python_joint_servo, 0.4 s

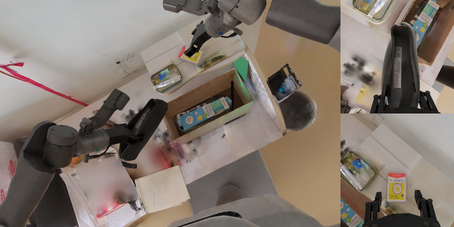R joints 70 42 -74 -90 69 59 8, 530 -87 259, 36 43 -83, 75 -66 -1, 62. L joints -71 72 79 -121 -89 65 -2, 337 169 237, 13 -39 -91, -76 -63 16, 45. Camera 156 -52 883, 29 15 -95, -32 -92 -24
right.servo_j([1.222, 0.737, -1.286, -1.579, 1.212, 1.024, 0.133])
right.gripper.move(0.062)
left.servo_j([-1.238, 1.265, 1.379, -2.119, -1.562, 1.132, -0.035])
left.gripper.move(0.045)

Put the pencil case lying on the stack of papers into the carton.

right.servo_j([1.246, 0.713, -1.322, -1.580, 1.371, 1.026, -0.056])
left.servo_j([-1.282, 1.072, 1.381, -2.068, -1.517, 1.191, -0.050])
left.gripper.move(0.000)
